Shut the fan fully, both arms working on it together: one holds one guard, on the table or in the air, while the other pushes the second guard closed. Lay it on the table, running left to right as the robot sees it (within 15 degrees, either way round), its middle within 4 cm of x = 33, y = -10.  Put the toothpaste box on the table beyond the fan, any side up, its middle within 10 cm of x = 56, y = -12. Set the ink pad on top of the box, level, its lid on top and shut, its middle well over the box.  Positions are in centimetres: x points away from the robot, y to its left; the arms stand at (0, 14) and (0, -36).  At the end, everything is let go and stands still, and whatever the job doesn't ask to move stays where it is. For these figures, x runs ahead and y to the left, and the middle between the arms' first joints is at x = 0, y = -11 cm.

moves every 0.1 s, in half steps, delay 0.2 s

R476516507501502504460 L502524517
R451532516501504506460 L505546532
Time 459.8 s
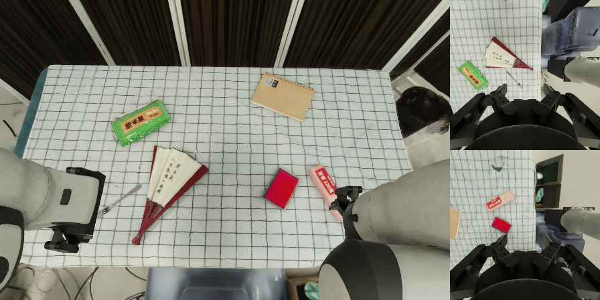C569 R558637256500600497496497400085e554552140 L434636265502600501496501400085e428551147

R428548521502504511460 L506570546
R437546515500504508460 L506564536
R433552516498506508460 L508572539
R429556517498508510460 L509574543497500497500
R420560521500510510460 L512580550
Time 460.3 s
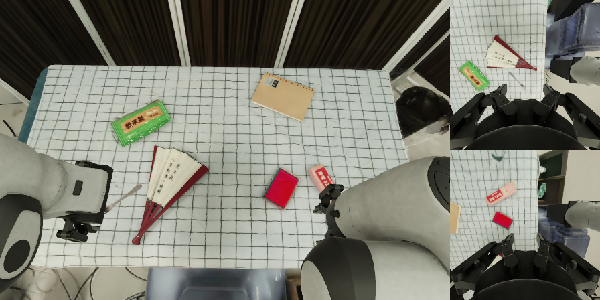C569 R551641259496600499496499400050e554551143 L435643270501600502496502400085e428548154

R437550515498508508463 L510564537
R435552514498508508472 L512566539
R431552517500508510481 L514568546
R421558522501508513490 L515574554
R438548513500506508500 L515558544
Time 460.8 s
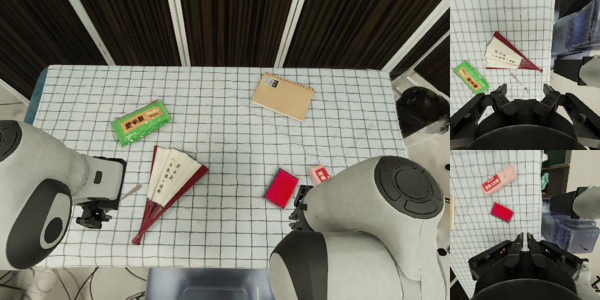C569 R540649263491600500493499400006e555548150 L435654277501600501496501400085e429545167

R436552512498508508500 L514564546497500495500
R431554515498508510500 L515566551497500493500
R422560520499510512499 L516576557497500493500
R440550513498508508499 L513560544
R437552515498508508499 L512566548
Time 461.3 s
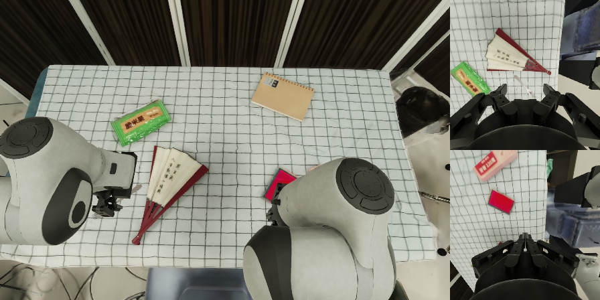C569 R528656266485599502491500400001e555546158 L436665285502600501496501400085e430544181

R431554517498508510499 L511570552
R420556521499508512499 L512578558
R437546517498508508499 L510562545
R434548520498508508499 L512568548
R429550523498508510499 L511570552
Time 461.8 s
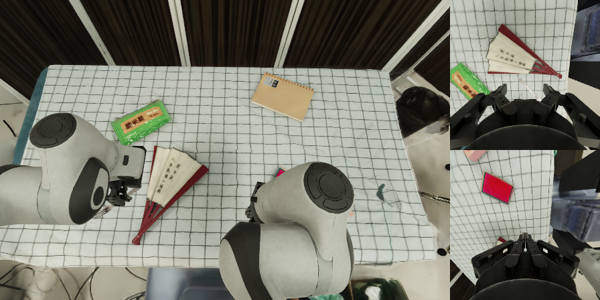C569 R516664269479598503488501401001e554544169 L437676292503600501496501400085e431545196

R418556527497508512499 L512578558499500496500
R434546520498506508499 L510564547
R431550524498506508499 L509546533
R428554527498506510499 L508526520
R418558529499508512499 L508512512
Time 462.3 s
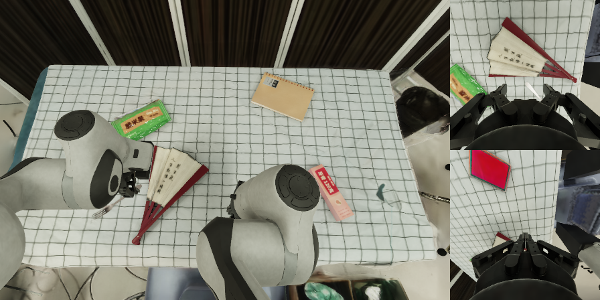C569 R505672272474597505485501401001e550544180 L438687299503600500496500400085e432549209

R436548523498504508499 L507504508
R433552524498502508499 L505504505
R430554528500504510499 L502504502
R426556529502504511499 L500506500
R438550523500502508499 L500504500
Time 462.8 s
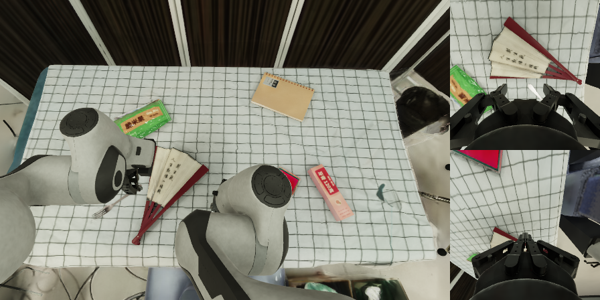C569 R494679276470595506481500402001e546546191 L439689302505600500496500400085e432550213

R444548520500502508499
R451544520501502506499
R455538519501502506499
R459534518
R464530515501500504499
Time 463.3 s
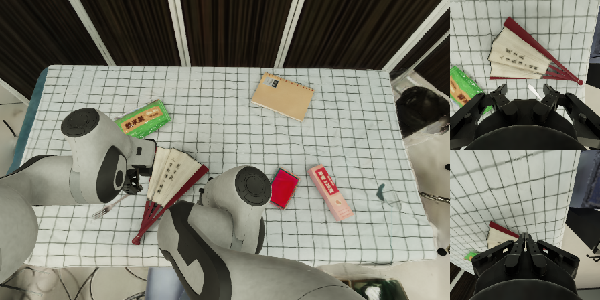C569 R484685279465593507478499402001e541549201 L440689302505600500496500400085e432551213

R468526513
R473524510501500504499
R475524509
R475524509
R477522509501500504499
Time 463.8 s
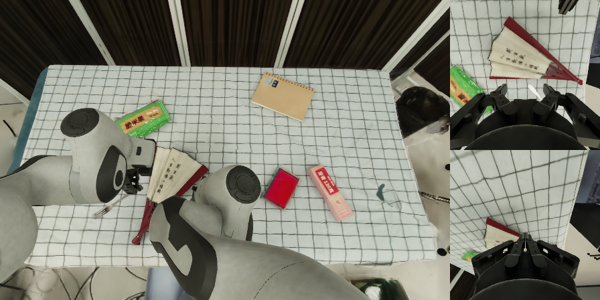C569 R479689281463593508477499403001e538551206 L439689302505600500496500400085e432551213

R482520506
R487516505
R491514504
R495510505
R495510503
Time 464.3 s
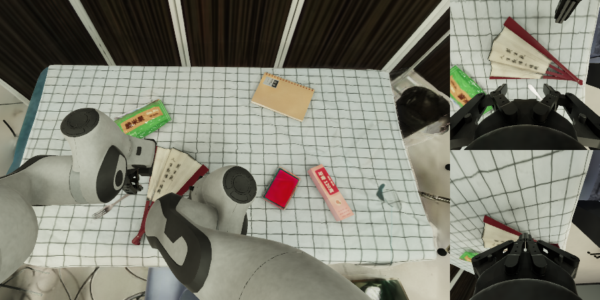C569 R476690282462592508477499403001e537553209 L439689302505600500496500400085e432551213

R495510503
R495510503
R498508502
R500504502
hold
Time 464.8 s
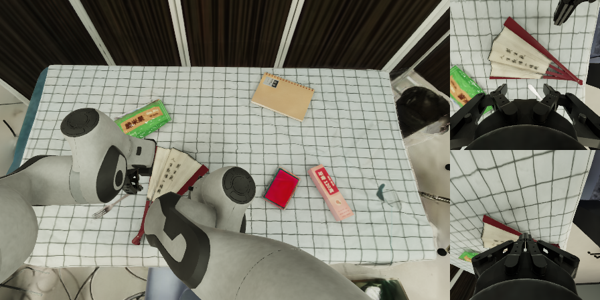C569 R476691282461592508477499403001e536553210 L439689302505600500496500400085e432551213

hold
hold
hold
hold
hold
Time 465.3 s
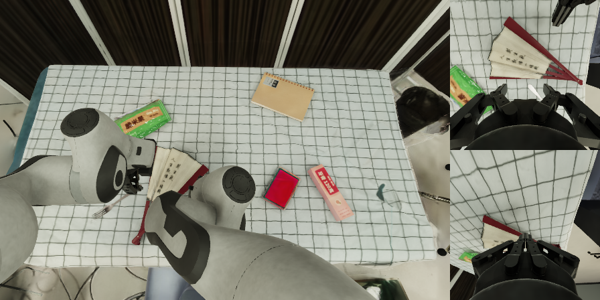C569 R476692282461592508477499403001e536554211 L439689302505600500496500400085e432551214

R496512499497514493499 L488528497499500485500
R492524498496528489499 L477554495498500473500
R490528498497528487499 L472560496498500473500
R487538493495530487499 L466574497500502473500
R491538496495530487499 L473574500500502473500
R494538499495530487499 L485568505500502473500
R495528503496524489499 L490552510500502482500
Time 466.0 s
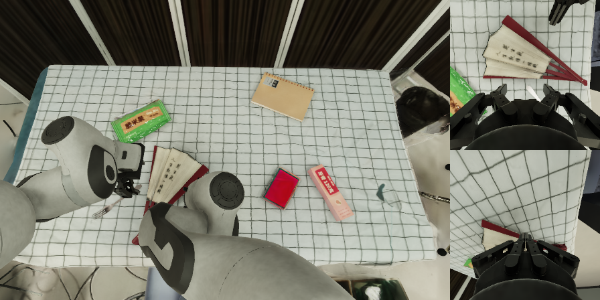C569 R474695282467594511465499406001e533555212 L436696300519598498497499400085e430553218

R495528505498516491499 L497546514501502488500
R496528507499510496499 L505538513501502494500
R498528510499506496499 L512536513
R498528510 L510534512
R496524509 L508528510
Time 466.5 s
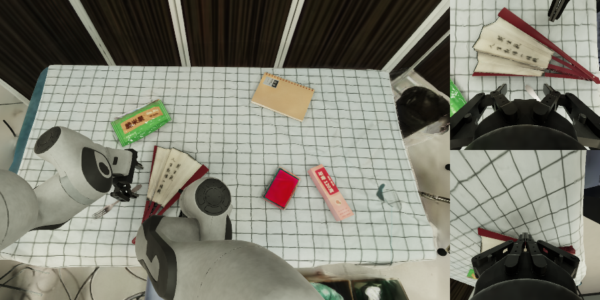C569 R473700282472595513455499410001e528558213 L433705299528596498496499400085e426557225

R494522509 L506526510
R494522511 L506524510
R494518509 L506520510
R492514508 L506516510
R490512508 L508514510
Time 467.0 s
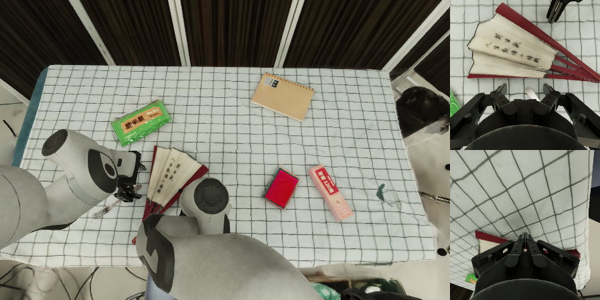C569 R473704282473595513455499411001e526560216 L434708299528596497496499400085e426559228

R492508507 L506512510
R492506507 L506510510
R495506503 L504510509
R495504503 L505510507
R496504501 L503510507
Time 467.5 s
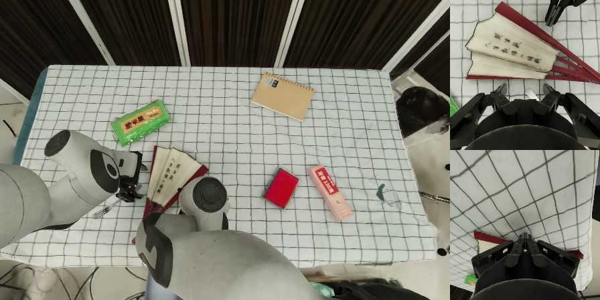C569 R472705283473595513455499411001e525561217 L435709300528596497496499400085e426560229

R496504501 L503510507
R496504501 L503508507
R498502502 L501506506
L499502504
hold
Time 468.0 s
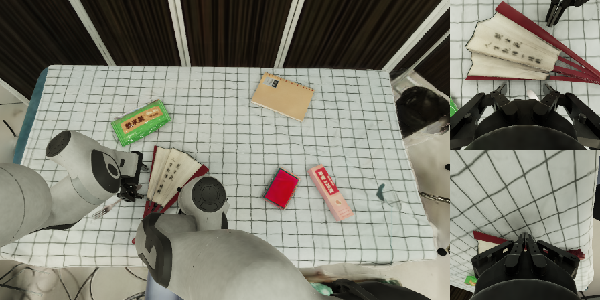C569 R471705284473596513454499411001e525561217 L435710300529596498496499400085e426560230

hold
hold
hold
hold
hold
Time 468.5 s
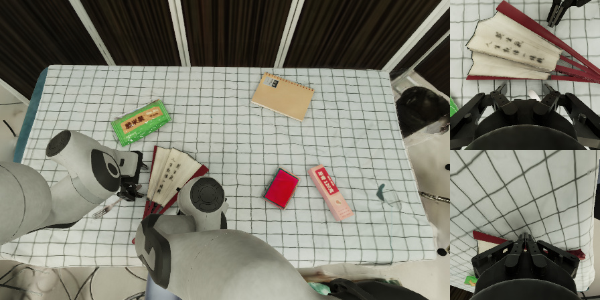C569 R471705284474596513454499411001e525562217 L435711301529596498496499400085e425561230

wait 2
R495500503 L502498498
R490500506 L507498497
R488500508 L507500497
R486502509 L507500497
R485504511 L507500497
R485504511 L507500497
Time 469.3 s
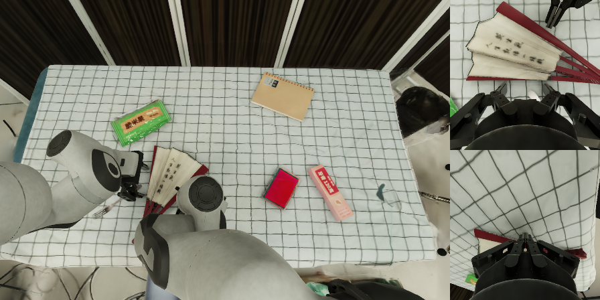C569 R470705285474596514454500411001e524562217 L436711301529596498495499400085e425561230

R485504511 L505500497
R485504511
R483504511
R483504511
R481504510
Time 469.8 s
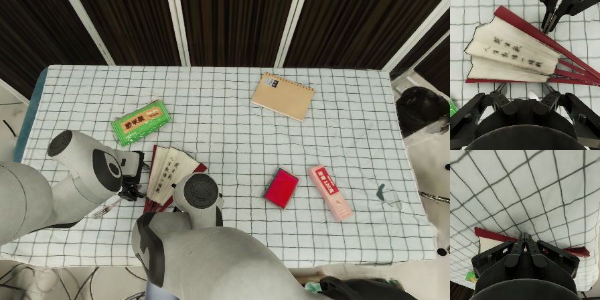C569 R468705287474595515454501411001e523563218 L436711301529596498495500400085e425561230

R481504510
R481504510
R481504510
R482504508
R482504508
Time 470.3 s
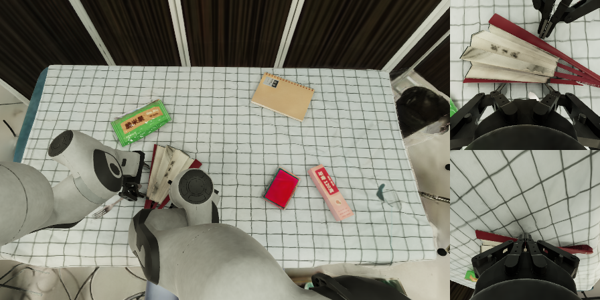C569 R465705289474595515454501411001e521564218 L436711301529596498495500400085e426561230

R480504508
R480504508
R480504508
R479504510
R480504508
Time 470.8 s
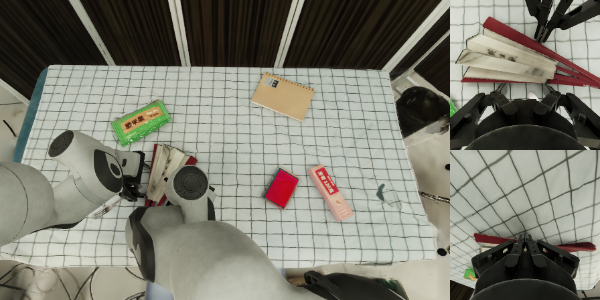C569 R463705291474595515454501411001e520565219 L437711301529596498496500400085e426561230

R480504508
R478504507
R480504508
R480504508
R480504508
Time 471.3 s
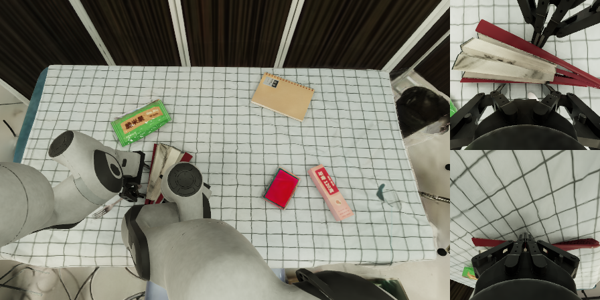C569 R460705293474595515454501411001e518566219 L437711301529596498496500400085e426560230

R482504506
R480504506
R480504506
R481504504
R481504504
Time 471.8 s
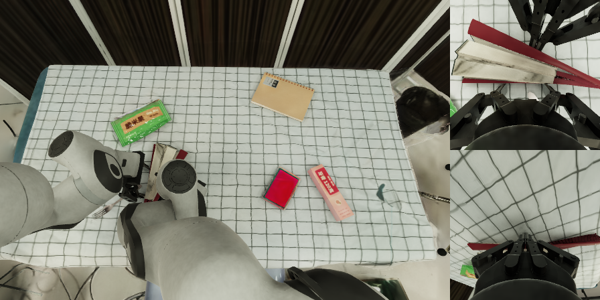C569 R456705294474595515454501411001e516568219 L436711301529596498496499400085e426560230

R481506504
R483506504
R483506504
R482504506
R483504504
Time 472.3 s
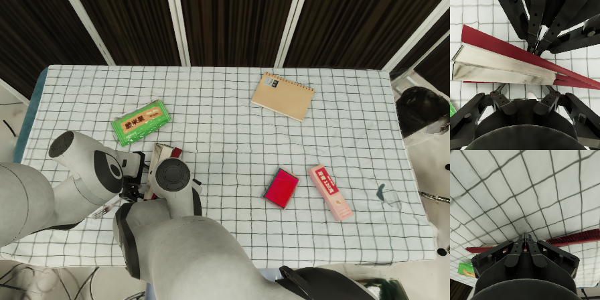C569 R453705295474595515454501411001e515569219 L437711300529596498496499400085e426560230

R483504504
R481504504
R483504502
R481506502
R481506502
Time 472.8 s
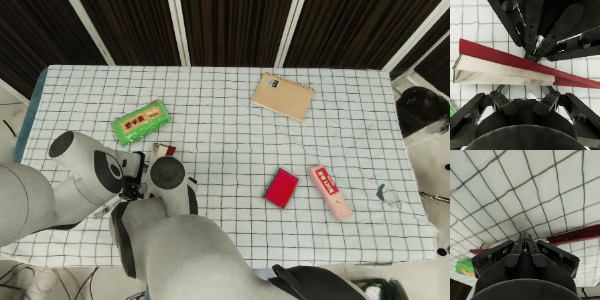C569 R450705296474595515454501411001e513570220 L437711300529596498496499400085e426560230

R481506502
R479504502
R479504502
R481504502
R485502501
